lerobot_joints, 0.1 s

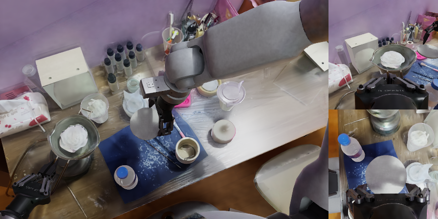R joints -117 -68 63 114 92 -25 -19, 382 -52 184, 3 29 -96, 99 -11 0, 93. L joints 136 -37 -82 -137 -54 27 23, 356 237 247, 67 -53 -53, -62 -78 0, 7. Camera 106 29 999, 34 -14 -93, -39 -92 0
{"right_j1.pos": -117.0, "right_j2.pos": -68.4, "right_j3.pos": 63.5, "right_j4.pos": 113.6, "right_j5.pos": 91.9, "right_j6.pos": -25.0, "right_j7.pos": -18.8, "right_grip.pos": 91, "left_j1.pos": 135.9, "left_j2.pos": -36.7, "left_j3.pos": -81.9, "left_j4.pos": -137.0, "left_j5.pos": -53.8, "left_j6.pos": 26.7, "left_j7.pos": 23.1, "left_grip.pos": 7}

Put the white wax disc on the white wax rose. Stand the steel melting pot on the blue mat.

{"right_j1.pos": -117.0, "right_j2.pos": -68.4, "right_j3.pos": 63.5, "right_j4.pos": 113.7, "right_j5.pos": 91.9, "right_j6.pos": -25.0, "right_j7.pos": -18.8, "right_grip.pos": 51, "left_j1.pos": 135.9, "left_j2.pos": -36.9, "left_j3.pos": -81.9, "left_j4.pos": -137.2, "left_j5.pos": -53.7, "left_j6.pos": 26.5, "left_j7.pos": 23.1, "left_grip.pos": 0}
